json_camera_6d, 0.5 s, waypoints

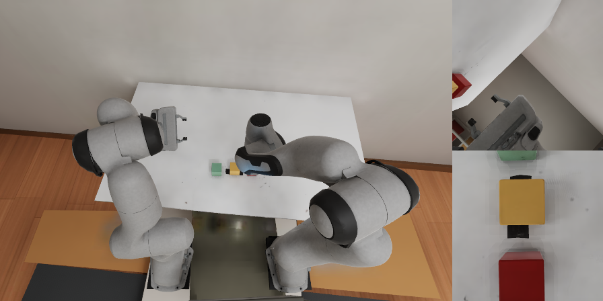R 117 36 1065, 0 50 87, 3 -86 50, 76. L -187 -96 1078, 100 2 0, 2 -96 -27, 77. Camera 1067, 1 -49 -87
{"right": {"position": [0.117, 0.036, 1.065], "rotation": [-0.999, -0.028, 0.018, 0.033, -0.865, 0.501], "gripper": 0.076}, "left": {"position": [-0.187, -0.096, 1.078], "rotation": [0.002, -0.266, 0.964, 0.017, -0.964, -0.266], "gripper": 0.077}}

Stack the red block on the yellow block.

{"right": {"position": [0.125, 0.046, 1.070], "rotation": [-1.000, -0.010, -0.007, 0.005, -0.870, 0.493], "gripper": 0.078}, "left": {"position": [-0.187, -0.096, 1.078], "rotation": [0.001, -0.266, 0.964, 0.017, -0.964, -0.266], "gripper": 0.078}}
